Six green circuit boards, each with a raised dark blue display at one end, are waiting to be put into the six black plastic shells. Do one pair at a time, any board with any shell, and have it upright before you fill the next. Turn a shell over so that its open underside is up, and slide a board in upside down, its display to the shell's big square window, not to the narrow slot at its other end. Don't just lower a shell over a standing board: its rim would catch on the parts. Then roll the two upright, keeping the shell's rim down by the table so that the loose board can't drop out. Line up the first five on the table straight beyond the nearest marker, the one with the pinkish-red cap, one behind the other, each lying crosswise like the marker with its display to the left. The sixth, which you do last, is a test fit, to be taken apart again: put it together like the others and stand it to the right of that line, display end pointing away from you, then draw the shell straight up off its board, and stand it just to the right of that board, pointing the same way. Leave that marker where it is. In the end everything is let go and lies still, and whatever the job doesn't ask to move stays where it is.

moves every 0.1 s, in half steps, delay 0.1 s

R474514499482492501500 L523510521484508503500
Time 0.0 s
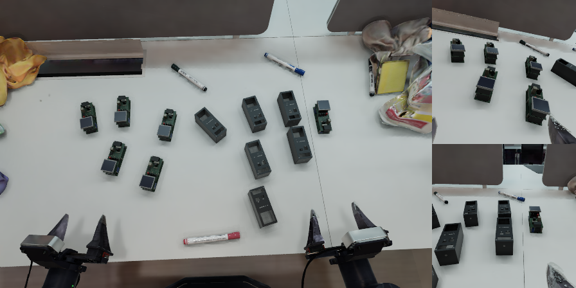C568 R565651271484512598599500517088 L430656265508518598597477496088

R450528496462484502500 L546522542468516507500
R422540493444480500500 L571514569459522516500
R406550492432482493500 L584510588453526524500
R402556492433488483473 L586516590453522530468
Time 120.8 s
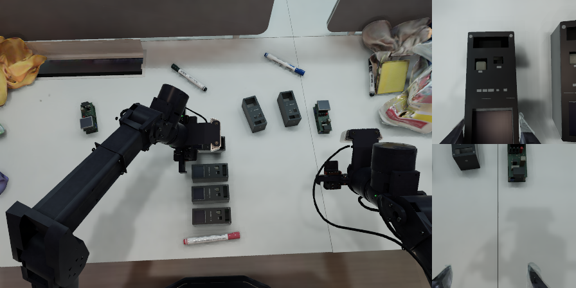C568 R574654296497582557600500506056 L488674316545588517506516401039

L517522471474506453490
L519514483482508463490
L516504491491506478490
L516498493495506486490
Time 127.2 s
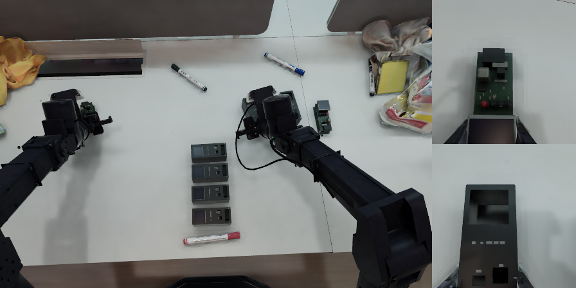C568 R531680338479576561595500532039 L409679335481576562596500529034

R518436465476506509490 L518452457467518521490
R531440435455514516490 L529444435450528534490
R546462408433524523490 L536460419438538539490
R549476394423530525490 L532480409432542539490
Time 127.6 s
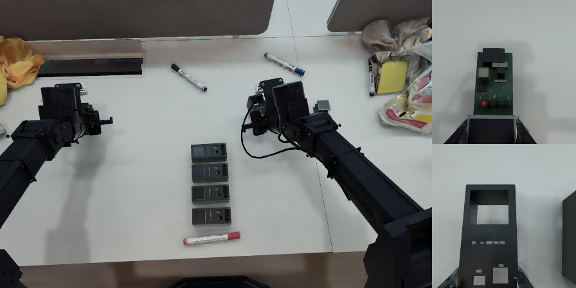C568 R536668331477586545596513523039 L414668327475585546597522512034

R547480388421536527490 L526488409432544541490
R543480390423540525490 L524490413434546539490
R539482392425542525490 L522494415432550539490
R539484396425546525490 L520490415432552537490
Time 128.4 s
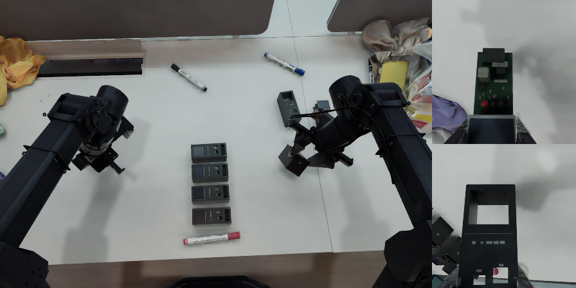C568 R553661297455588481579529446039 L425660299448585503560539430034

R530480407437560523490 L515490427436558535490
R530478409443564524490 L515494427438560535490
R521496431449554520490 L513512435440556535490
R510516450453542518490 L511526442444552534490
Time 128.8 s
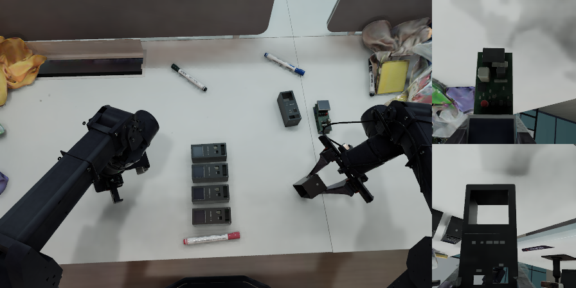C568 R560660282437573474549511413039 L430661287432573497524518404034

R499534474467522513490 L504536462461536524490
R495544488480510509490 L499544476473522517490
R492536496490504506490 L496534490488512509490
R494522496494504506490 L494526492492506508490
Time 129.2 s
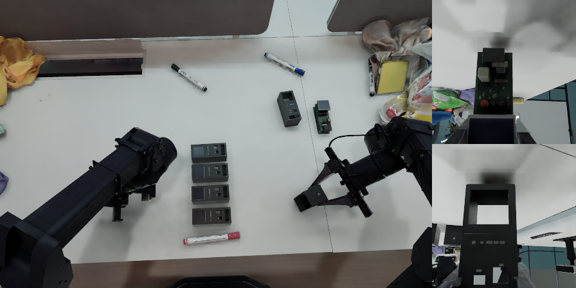C568 R561668279432567470541501409039 L431668283425567497507503400034

R494506494496502506508 L496512494494504506508
R492500492494502504500 L494506494492504508500
R492500492494502504524 L494502492492504508524
R492500492496502504524 L494500492492504506524
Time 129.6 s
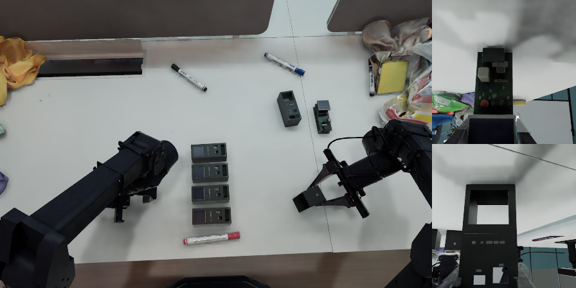C568 R561670279431567471540502408049 L431670283425566498506504400043

R494498492500502492514 L494502492492502492515
R492496492505502480500 L492504492493502478500
R494496492514500459500 L496506494498502450500
R496502492519502443500 L496510496499502432500
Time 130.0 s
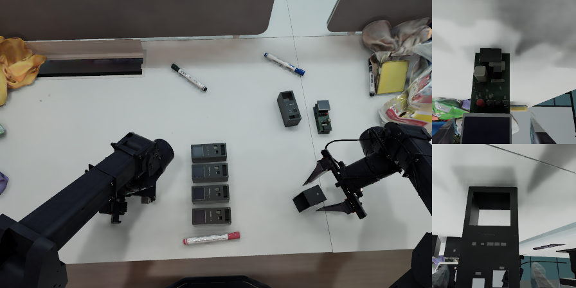C568 R560670279441577475541502409063 L430670282435576498505502400058

R498504494525504431500 L502512498500504420500
R502506496527508429500 L506516500500506418500
R504506498527508427500 L510514498502508416500
R506506498527508427500 L512512499502508416500
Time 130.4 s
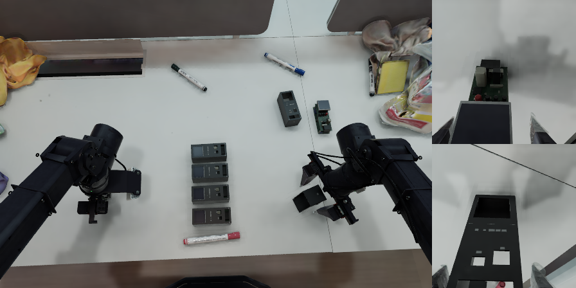C568 R558671279481598493542502409063 L428672282481598500508502400058

R508504496527508427500 L512508499502508414500
R512502495529510427500 L514508497504508414500
R514500495531508425500 L516504495504508412500
R514498495531508425500 L516504495504508412500
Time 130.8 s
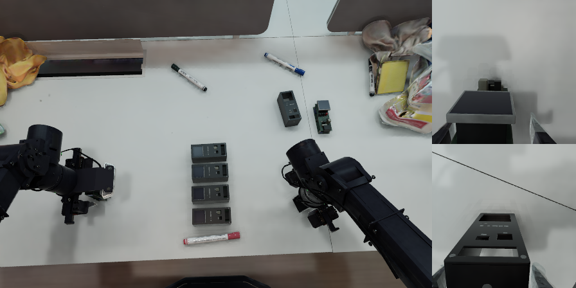C568 R557671279526596513542501409063 L427673282533595503508501400058

R514498497531506423500 L516500495504506410500
R516494493531506421500 L514494497506504410500
R516488495529506429500 L514490497506504420500
R516484497527504437500 L514486497505502428500
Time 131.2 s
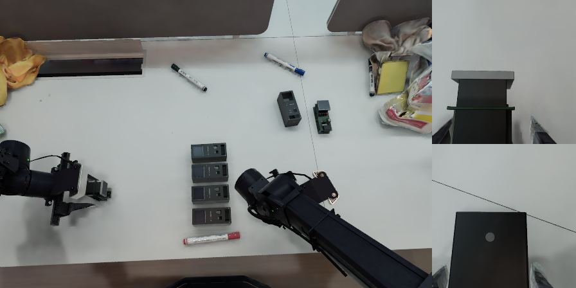C568 R557673278565571529541500409063 L426675282575566504506499400058

R516484499518502463500 L512484497504500454500
R514486499507500482500 L512486497501500476500
R512488499502500490500 L510486500500500490500
R510490498500500492500 L510492500498498492500
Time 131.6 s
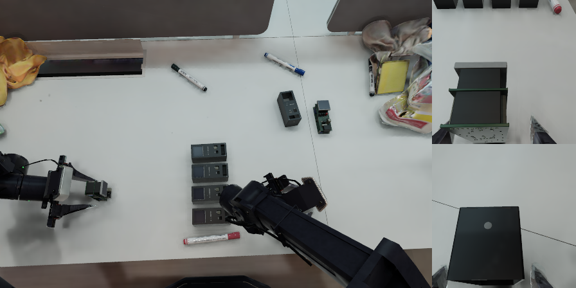C568 R557672278574559533539502408063 L427674282585553504504501400058

R510490496498498492500 L510492500498496492500
R510490496498498492500 L510492500498496492500
R508494498498498494500 L506494500498498494500
R506496498 L504496500
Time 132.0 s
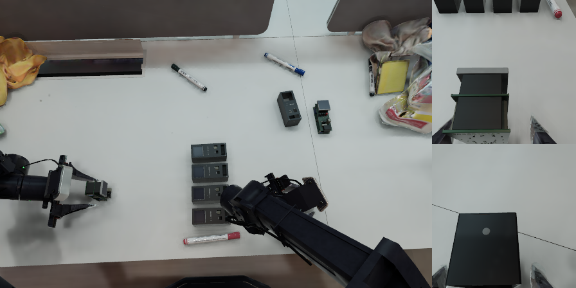C568 R558671278575557533540501408063 L427673282586551505505501400058

R504498498
hold
hold
hold
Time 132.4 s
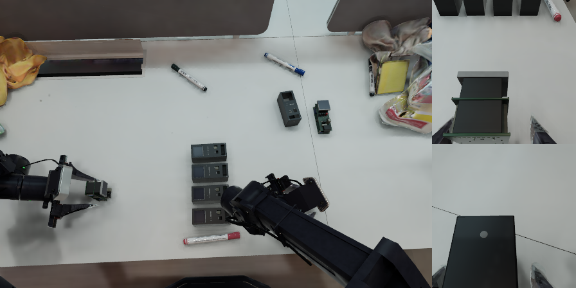C568 R559671278575557533540500408063 L428673282586550505506501400058

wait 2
R502498504500500500460
R504498506500500500460
R504498506500500500460
R500500504500498500461
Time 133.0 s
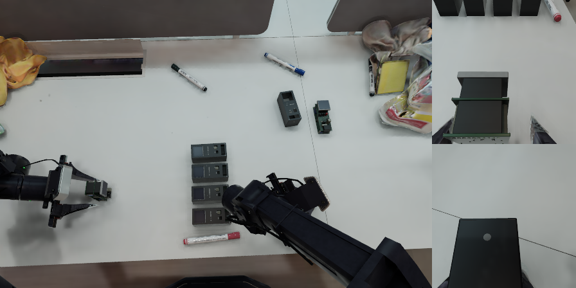C568 R560671278576557532540500408039 L428673282587550505506501400058

R496476502494500502461
R492454500486500505461
R482456493457502516490
R477474487429506525490
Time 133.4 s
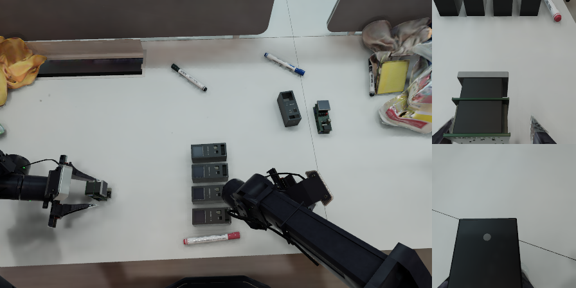C568 R558663280573563527540493409039 L428673282587550505506501400058

R471494483420502541490 L492500504
R467506477422498551490 L486498509498502500500
R459510478433492561490 L490500506498502500460
R455512480441488569490 L496502498498502502460
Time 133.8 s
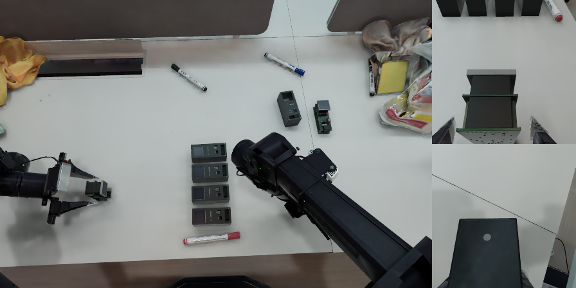C568 R553662278551586492545466418039 L427672284587549504505500400044

R453512484447486576490 L496504496498502502460
R451512486452484580490 L496504496498500502466
R448516488456484582490 L512488495504510506466
R444516490460484584490 L526472491509518512466
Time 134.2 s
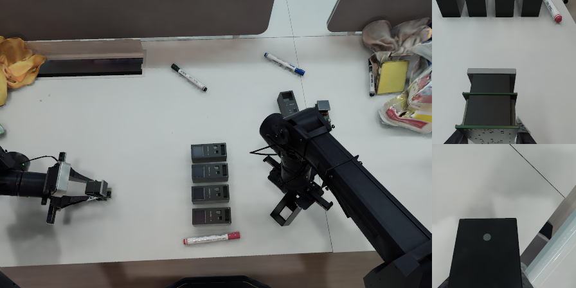C568 R546664276509594466567469432039 L427672283587550503504500400034

R446534492474486581490 L561462487521542521490
R450550494486488579490 L587460484531558527490
R460558502497492558490 L599466482539568530490
R470558507502496538490 L595470486543568528490
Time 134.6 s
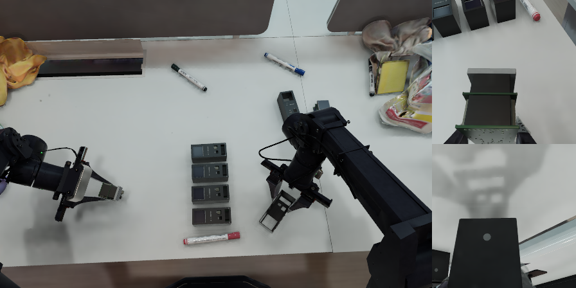C568 R541673274474584453580492440039 L443665280576563485469515406034

R478542507503498520490 L593474488545566526490
R482528507501500514490 L595474488547566524490
R484512505502502510508 L596472492551566520490
R486506503500504508500 L596472494553564518490
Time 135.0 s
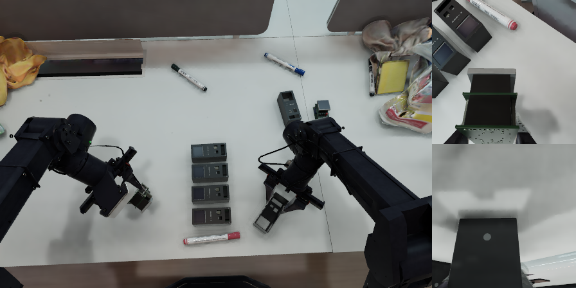C568 R539679274469583454581497441039 L462660277556579475428531437034

R486506503500502506518 L600472496557562515490
R486506503500502508518 L606470499560562513490
R488472501500502508511 L612466501564560507490
R490438502502502506500 L616464501566558503490
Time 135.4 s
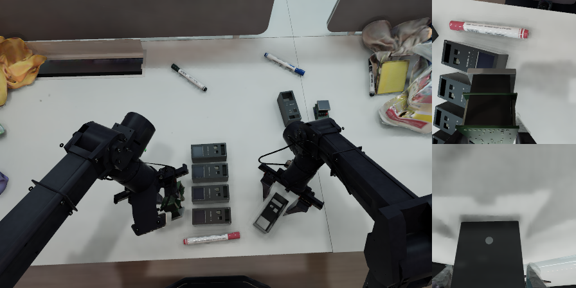C568 R539679274469583454581498441057 L484655274540590485409538486034

R513430515528490509500 L624464503570552499490
R539440528554478510500 L632464504572548495490
R556456541568470507500 L638464506573542489490
R558466549574466503500 L640466508573538485490
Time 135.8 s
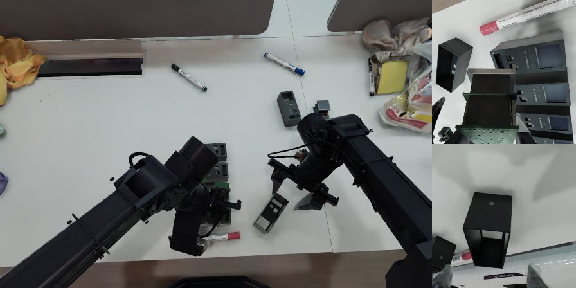C568 R546667278471592475587514452057 L508651271540591508413535534034

R556470551574464495500 L634492508569528481490
R558468555575464489500 L628516510563522479490
R558468555575466483500 L589538516545510482490
R560466555573468477500 L559542519531504483490
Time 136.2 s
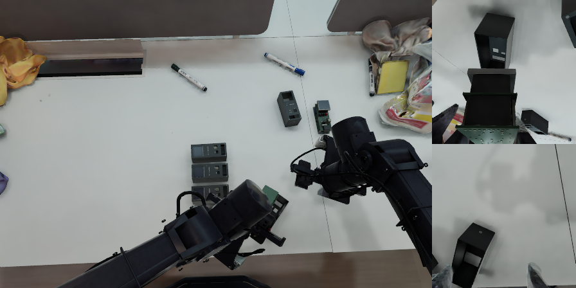C568 R560661285480597513596522480057 L530657268551581529424526560034

R560464557571470471500 L531532521519498489490
R559460559570474467500 L521520519514496491490
R546464552555480472500 L515498515510498490490
R534468546545484478500 L513488513508498492490
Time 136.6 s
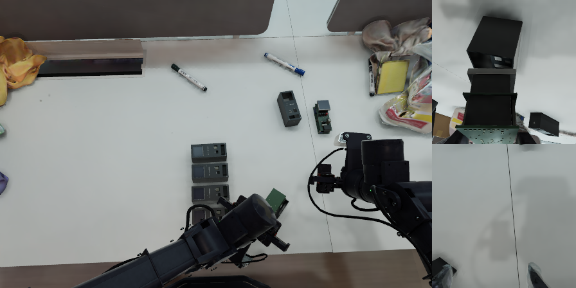C568 R572656292495588548600505501057 L532665269552578533425524561034

R515480531527488489500 L511482513506498492490
R499486522514494497500 L509484512506496494490
R491490516508496502500 L509484512506496494490
R491492514506496502500 L509484512506496494490
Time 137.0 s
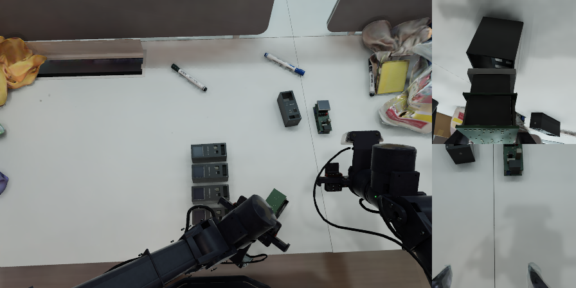C568 R575654294499583555600498504057 L533665270553578534425524561034

R491492512506496504500 L508486510506498494490
R491492512506496504500 L506490506
R492494510506496502500 L502494502
R494496506
